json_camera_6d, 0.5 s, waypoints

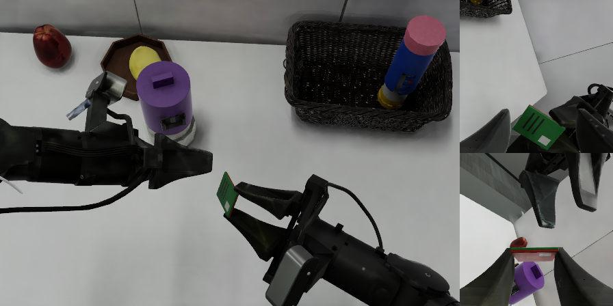R 12 59 649, -85 -45 28, 31 -85 -44, 33. L -44 9 634, 89 3 45, 45 -4 -89, 49. Camera 951, 0 -41 -91
{"right": {"position": [0.012, 0.059, 0.649], "rotation": [-0.431, 0.286, -0.856, 0.307, -0.846, -0.437], "gripper": 0.033}, "left": {"position": [-0.044, 0.009, 0.634], "rotation": [0.011, -0.999, 0.051, 0.447, -0.041, -0.893], "gripper": 0.049}}

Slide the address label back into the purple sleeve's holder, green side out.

{"right": {"position": [0.030, 0.112, 0.618], "rotation": [-0.317, 0.536, -0.783, 0.264, -0.743, -0.615], "gripper": 0.023}, "left": {"position": [-0.040, 0.058, 0.612], "rotation": [-0.079, -0.945, 0.318, 0.373, -0.324, -0.869], "gripper": 0.050}}
